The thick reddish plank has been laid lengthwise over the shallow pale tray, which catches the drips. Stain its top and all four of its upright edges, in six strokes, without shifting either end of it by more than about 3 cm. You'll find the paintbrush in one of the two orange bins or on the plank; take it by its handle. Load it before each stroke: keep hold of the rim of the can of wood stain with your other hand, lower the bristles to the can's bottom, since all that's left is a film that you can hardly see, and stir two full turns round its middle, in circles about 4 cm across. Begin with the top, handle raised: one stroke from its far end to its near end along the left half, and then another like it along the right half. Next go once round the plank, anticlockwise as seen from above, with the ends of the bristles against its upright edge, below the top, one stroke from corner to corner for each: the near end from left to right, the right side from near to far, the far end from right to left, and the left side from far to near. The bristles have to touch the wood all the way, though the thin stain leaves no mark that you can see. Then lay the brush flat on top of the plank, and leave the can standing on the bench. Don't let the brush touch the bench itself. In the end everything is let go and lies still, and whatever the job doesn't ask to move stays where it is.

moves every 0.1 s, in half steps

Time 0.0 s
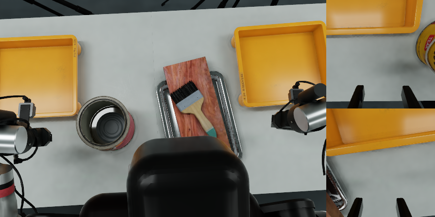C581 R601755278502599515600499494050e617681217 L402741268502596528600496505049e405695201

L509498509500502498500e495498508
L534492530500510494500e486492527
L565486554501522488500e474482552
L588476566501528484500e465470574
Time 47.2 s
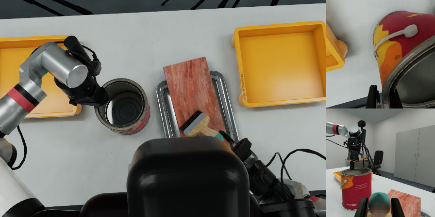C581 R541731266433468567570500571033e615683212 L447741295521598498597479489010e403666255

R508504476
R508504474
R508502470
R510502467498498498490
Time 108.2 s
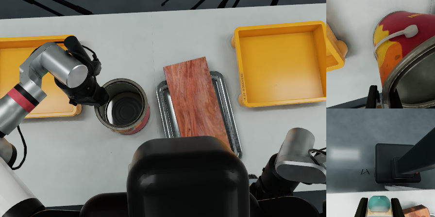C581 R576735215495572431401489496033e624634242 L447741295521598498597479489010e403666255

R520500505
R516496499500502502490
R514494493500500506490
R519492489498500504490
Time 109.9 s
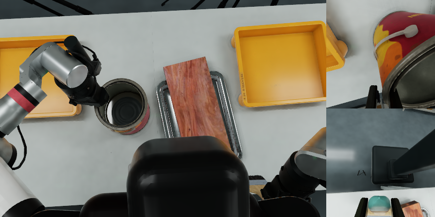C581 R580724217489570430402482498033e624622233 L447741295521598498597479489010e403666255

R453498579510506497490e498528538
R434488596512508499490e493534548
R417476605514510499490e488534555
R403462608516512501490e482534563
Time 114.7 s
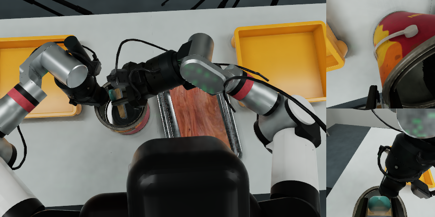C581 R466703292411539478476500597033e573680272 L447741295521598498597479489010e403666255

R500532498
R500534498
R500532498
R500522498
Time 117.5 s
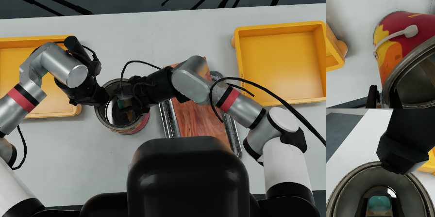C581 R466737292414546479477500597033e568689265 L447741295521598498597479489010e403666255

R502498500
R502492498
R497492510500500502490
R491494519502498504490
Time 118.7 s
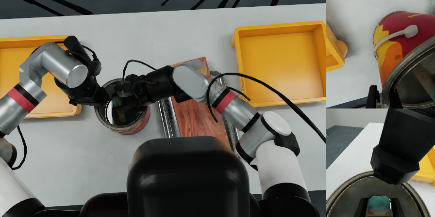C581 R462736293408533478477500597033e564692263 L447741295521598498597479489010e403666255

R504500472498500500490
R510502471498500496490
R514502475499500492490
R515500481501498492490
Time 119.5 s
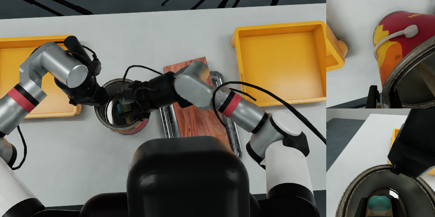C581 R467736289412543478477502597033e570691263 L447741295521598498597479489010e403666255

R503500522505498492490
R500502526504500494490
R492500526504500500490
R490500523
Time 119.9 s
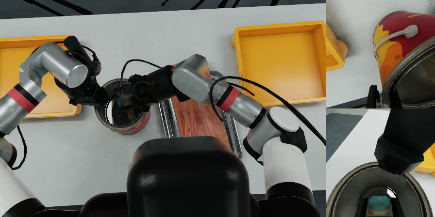C581 R466737294414546479477500597033e567689266 L447741295521598498597479489010e403666255

R487496519500500506490
R483496517499500510490
R484498507497500512490
R486496499497500512490
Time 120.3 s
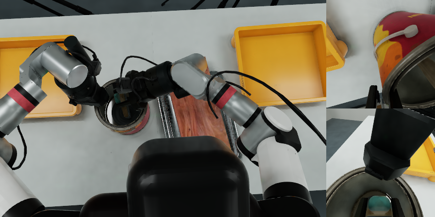C581 R463736296411539479476499597033e564690265 L447741295521598498597479489010e403666255

R489498489497500510490
R493502484495500510490
R498502476495500508490
R500502472496500504490
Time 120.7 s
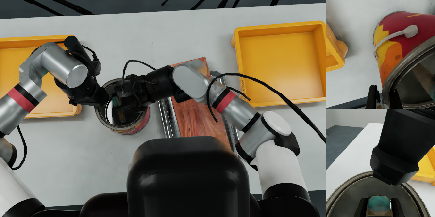C581 R462736293408533478477500597033e564692263 L447741295521598498597479489010e403666255

R506500470
R510502471498500496490
R514502477499500492490
R513500481501498490490
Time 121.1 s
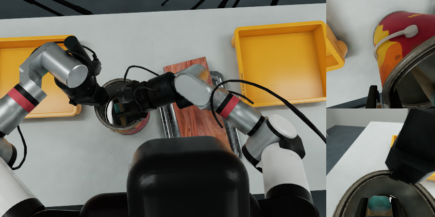C581 R464736288409536478477502597033e568693262 L447741295521598498597479489010e403666255

R515500491503498490490
R514500497503498488490
R509500509505498488490
R507500514507498490490
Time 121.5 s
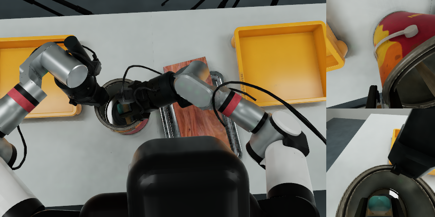C581 R466736289413543478477502597033e570691263 L447741295521598498597479489010e403666255

R503502522504500494490
R500504526502500494490
R492500526502500498490
R488494525504498504490
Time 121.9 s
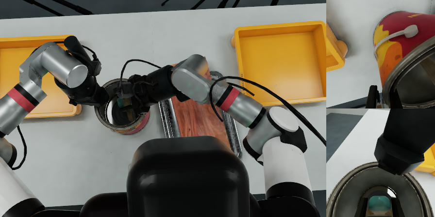C581 R466736294414546479477500597033e568689266 L447741295521598498597479489010e403666255

R493486508500500506490
R496476494497500508490
R499474484497500508490
R501476486497500508490
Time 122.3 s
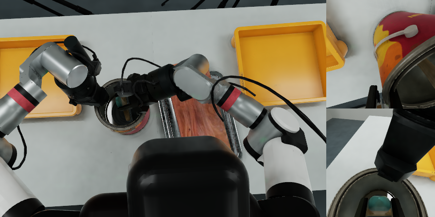C581 R465732293411541479477500597033e569689265 L447741295521598498597479489010e403666255

R507476492498500502490
R510474501
R512472503502498496490
R512472503
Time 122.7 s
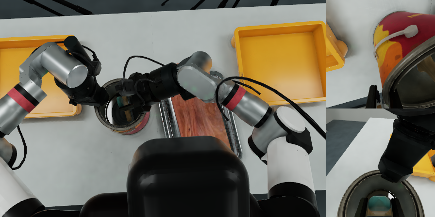C581 R468727292412542478477501597033e571688266 L447741295521598498597479489010e403666255

R512472503502500496490
R512472503502500494490e515478515
R508476503
R508478503502498496490
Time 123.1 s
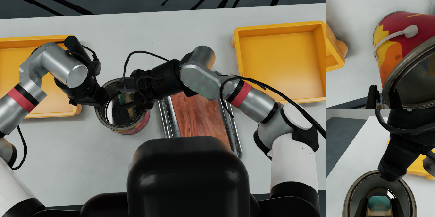C581 R470722293413544479477501597033e574684268 L447741295521598498597479489010e403666255

R510476501
R510472503502500496490
R510472503502500496490
R512470503502498496490
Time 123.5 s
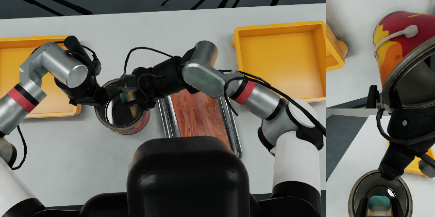C581 R472717293414547479477501597033e576681270 L447741295521598498597479489010e403666255

R512470503502498494490
R508476503
R506478502505500490490
R508476501505500480490
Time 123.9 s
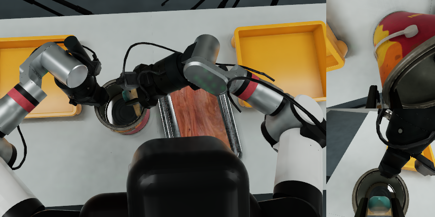C581 R474713294417553480477501597033e576677273 L447741295521598498597479489010e403666255

R506470500508498476490
R504482500505498484490
R504482500505498484490
R508480501505500478490
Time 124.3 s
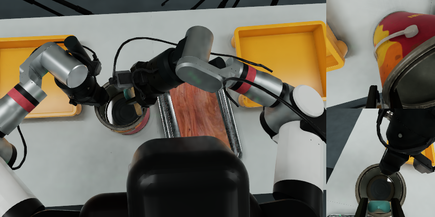C581 R475708294425564482477501597033e574670277 L447741295521598498597479489010e403666255

R508470503508498476490
R506482502507498484490e493448522
R496482500502500498490e505460512
R494478500500500506490
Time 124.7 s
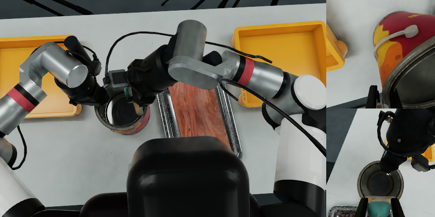C581 R475704294430569483477501597033e572662281 L447741295521598498597479489010e403666255

R490472497499500508490
R488472497499500508490
R488470497497500510490
R488472497497500510490
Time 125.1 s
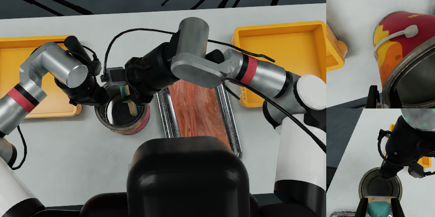C581 R473698294426564482477501597033e573661281 L447741295521598498597479489010e403666255

R490474497499500508490e506482504
R490474495499498508490e506482504
R490472497499498508490
R488472497497500508490
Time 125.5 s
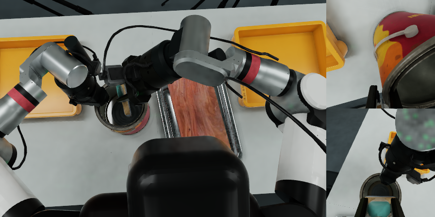C581 R471693293422560481476501597033e573659281 L447741295521598498597479489010e403666255

R488470499497500508490
R488472499499500508490
R492484499
R498494498
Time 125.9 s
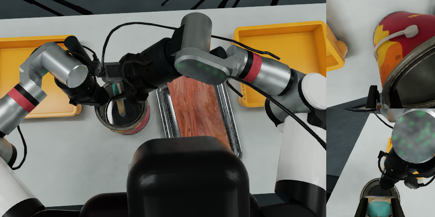C581 R469689293420556481477500597033e574659281 L447741295521598498597479489010e403666255

hold
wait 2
R506498498498500502490e508504497
R524498498494500506490e527514490
R550500495491502511490e554528477
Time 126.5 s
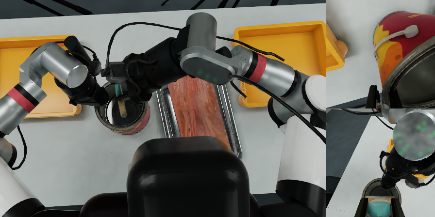C581 R472688292418553479476502597033e578661280 L447741295521598498597479489010e403666255

R575502491489504513490e579536463
R593502486487506515490e591536450
R606502479489506515490e600532436
R612504469491504511490e603522425
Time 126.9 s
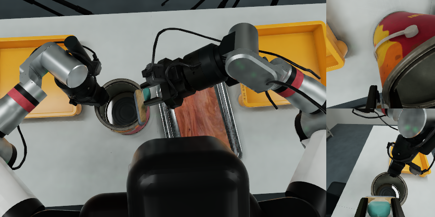C581 R491687289412542478479507597033e596667269 L447741295521598498597479489010e403666255

R609504461493504508490e595510420
R601506453496502506490e587498420
R588506448e575488425
R569506450498498498490e558482436
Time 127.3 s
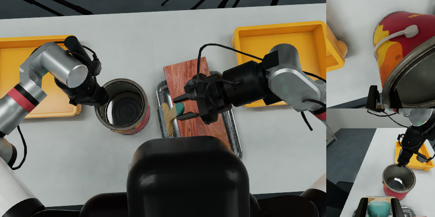C581 R511688279411538477479508597033e612666254 L447741295521598498597479489010e403666255

R549504459e539482454
R530504472e524488472
R513502489e509494487
R502502498
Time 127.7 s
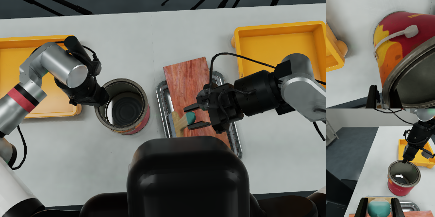C581 R516688275411539477478509597033e617664249 L447741295521598498597479489010e403666255

hold
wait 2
R502504498e500502498
R510510499e505502492
R524518500e509502481
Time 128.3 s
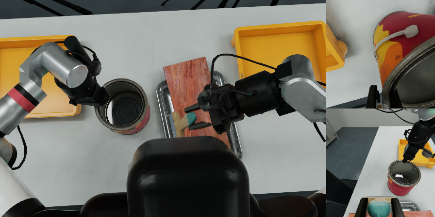C581 R517689274411539476478508597033e618664247 L447741295521598498597479489010e403666255

R536528498498500502490e516500471
R546538495e519500461
R557544490496502502490e521498453
R565548486e524492445
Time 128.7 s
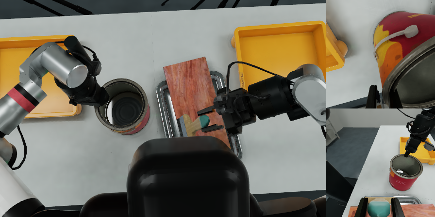C581 R527697273410537476477508597033e621664239 L447741295521598498597479489010e403666255

R571552481496504500490e524488441
R578554473e524482437
R585554463496504500490e522476435
R587552458e520468437
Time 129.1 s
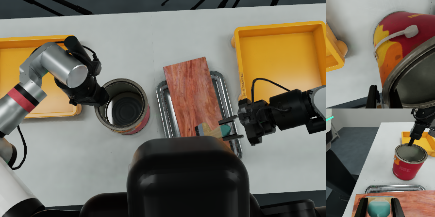C581 R543707267410536477478508597033e626660227 L447741295521598498597479489010e403666255

R587548452498502500490e518462439
R588544446500502500490e514458443
R586538442500502498490e512454447
R584532439500500496490e509452454
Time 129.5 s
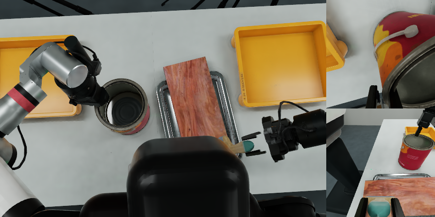C581 R560716257410537478478505597033e629652216 L447741295521598498597479489010e403666255

R580524439502500496490e506450462
R572518441e504452470
R566514440500498498490e502454476
R560510446502496498490e499458484
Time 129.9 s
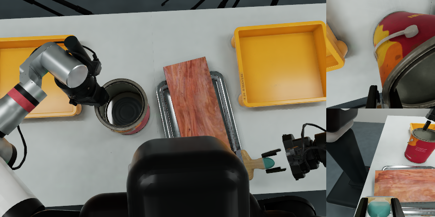C581 R574719245411539478477502597033e629643211 L447741295521598498597479489010e403666255

R551504451e499462488
R541502457500498498490e499468490
R532500464e498474494
R524500476500498498490e498480496
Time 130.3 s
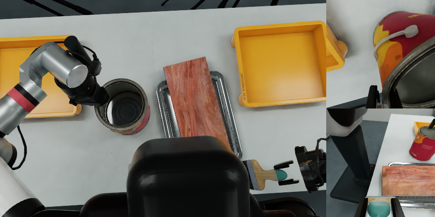C581 R582719238411540477475501597033e629637209 L447741295521598498597479489010e403666255

R515500485e498488498
R506498494e500494498
hold
hold
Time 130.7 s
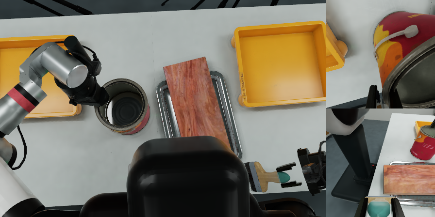C581 R583719236412540476474501597033e629636209 L447741295521598498597479489010e403666255

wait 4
R500512500
R498524500
R498530500
R498520500
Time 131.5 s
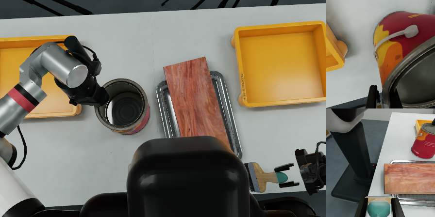C581 R583723236411540476475502597033e629638210 L447741295521598498597479489010e403666255

R494518500e501500520
R488522497e501502520
R486524493
R484524493
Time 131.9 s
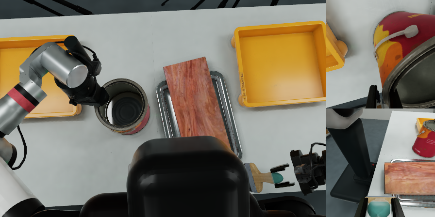C581 R581728235412540476475502597033e630640213 L447741295521598498597479489010e403666255

R486520495
R484514499499498508490
R484512503497498512490
R487508515499500508490
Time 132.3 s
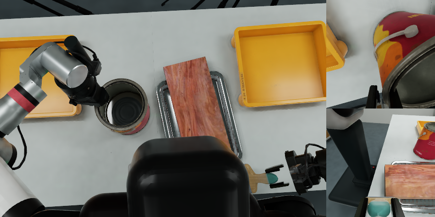C581 R579731235410536475474502597033e629645213 L447741295521598498597479489010e403666255

R490502525
R490500529e500506524
R490500529e500506528
R492500530500498502490
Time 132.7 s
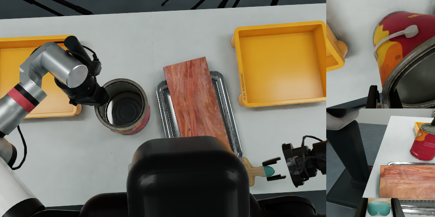C581 R577731241410535475474501597033e629647216 L447741295521598498597479489010e403666255

R492500530
R492500530
R495500520
R493502520
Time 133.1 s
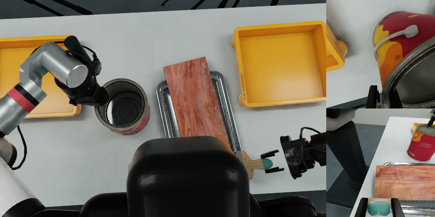C581 R576731246409534475474501597033e629650219 L447741295521598498597479489010e403666255

R492502524
R490500529500500502490e498506524
R490500527e496504526
R492500530
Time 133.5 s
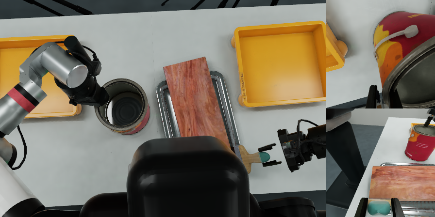C581 R574731251409534475474502597033e628652223 L447741295521598498597479489010e403666255

R492500530
R490500529
R493500520
R493500520
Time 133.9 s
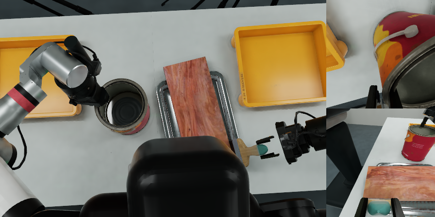C581 R573731257409534475474502597033e628654225 L447741295521598498597479489010e403666255

R493500522
R490500529e497502522
R490500529502502500490e494502524
R490498529
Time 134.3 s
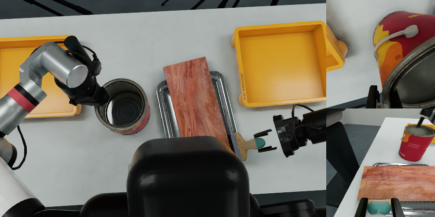C581 R571730262409534476475501597033e627656229 L447741295521598498597479489010e403666255

R490500529
R488500529
R493500518
R493500518
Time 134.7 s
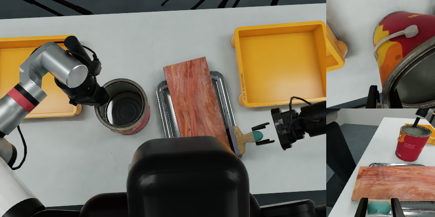C581 R570730267409534477476501597033e626658232 L447741295521598498597479489010e403666255

R491502521
R488500529e494500524
R488498529502500500490e494496526
R490498531
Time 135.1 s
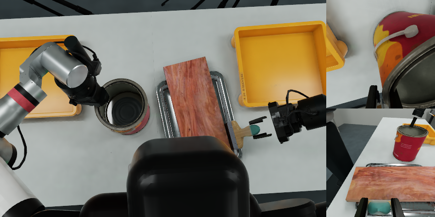C581 R568730272409534477476501597033e624659236 L447741295521598498597479489010e403666255

R490500529502502498490
R488500527
R490500527
R490500529502500500490
